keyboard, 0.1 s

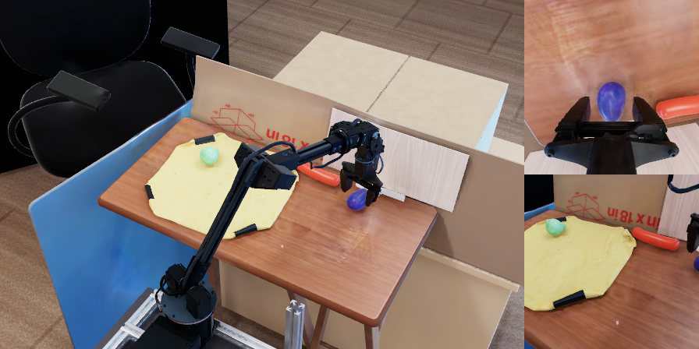R 205 945 1002, -1 100 -1, -72 -1 69, 52. Camera 987, 0 67 75, 100 0 0

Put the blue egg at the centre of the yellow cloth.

> f3
